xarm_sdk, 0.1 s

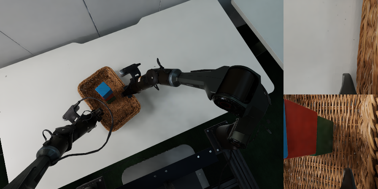R 349 1 70, 21 48 -85, 25 -87 -43, 51. L 286 186 66, 28 -35 -90, 27 -87 42, 52. Camera 146 20 768, 22 -9 -97, -39 -92 0
right.set_servo_cartesian([349.5, 1.0, 70.4, -153.1, -17.7, 7.5])
right.set_gripper_position(444)
left.set_servo_cartesian([286.1, 186.3, 65.8, 155.0, -8.5, 21.4])
left.set_gripper_position(447)

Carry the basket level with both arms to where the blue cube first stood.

right.set_servo_cartesian([351.5, 5.1, 58.5, -153.7, -17.9, 7.8])
right.set_gripper_position(437)
left.set_servo_cartesian([288.9, 183.3, 58.0, 154.9, -8.8, 20.8])
left.set_gripper_position(435)
